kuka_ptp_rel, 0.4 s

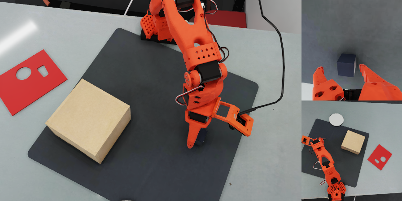R joints -26 28 -12 61 -39, 253 117 40, 20 10 -97, -94 29 -17, 56. Camera 419 45 514, -40 -7 -91, -16 99 -1

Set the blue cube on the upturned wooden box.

PTP_REL {A1 0.03, A2 3.33, A3 -0.19, A4 -3.03, A5 0.03}
GRIP(54.9)
